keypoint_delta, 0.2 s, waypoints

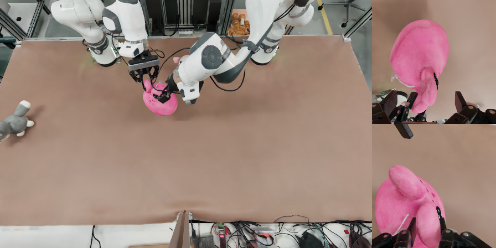R -196 771 483, 3 91 -40, -93 -12 -34, 33. L -113 727 422, -54 82 17, -35 -4 -93, 83. Camera 1056, -1 94 34, 100 1 0

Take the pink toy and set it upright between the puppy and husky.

R478502489470496488532504511 L523470493498499498502498506
